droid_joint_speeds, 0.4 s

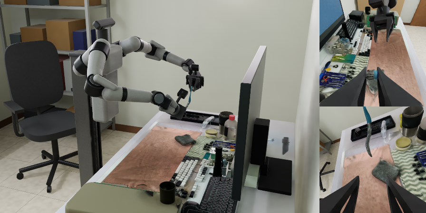R joints -40 54 -51 -108 47 22 -48, 426 -21 210, -3 86 -51, 95 -13 -28, 44. L joints -23 74 -25 -110 51 -3 -65, 444 167 281, 9 -93 -36, -99 -10 3, 17. Camera 936 -1643 863, -33 88 -34, 93 35 0

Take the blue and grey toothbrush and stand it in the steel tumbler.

[0.00, -0.01, 0.00, 0.00, 0.00, 0.00, 0.00, 0.50, -0.14, 0.21, 0.03, 0.01, 0.24, 0.34, 0.37, 1.00]
